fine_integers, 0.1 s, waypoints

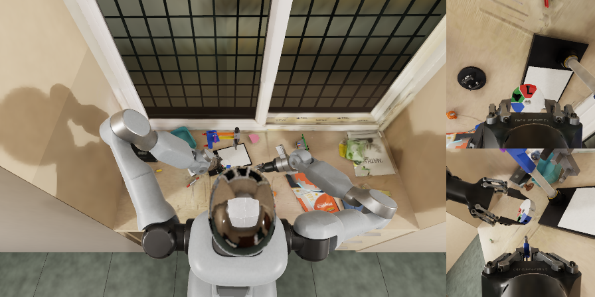R 382 -50 147, 0 86 -51, 63 -39 -67, 10. L 431 42 143, 36 -36 -86, 86 48 17, 60. Camera -151 26 1309, 50 2 -86, 0 -100 -2
38153,-5049,14662,-20079,-7141,-4032,1049,43061,4164,14260,13770,22252,-1583,5987

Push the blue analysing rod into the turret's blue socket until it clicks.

38821,-3791,14733,-20072,-7135,-4026,0,42635,2964,14398,13804,22347,-1642,1847
